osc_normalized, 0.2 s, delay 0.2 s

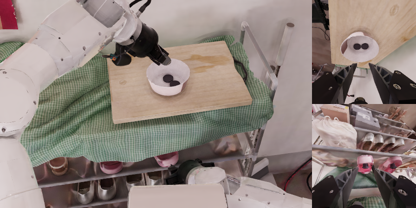R 468 -39 118, 71 26 -65, -34 94 0, 38. L 605 3 424, 33 -51 -79, 84 55 0, 39. Camera -159 28 1083, 67 0 -74, -1 -100 -1

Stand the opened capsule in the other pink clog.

done
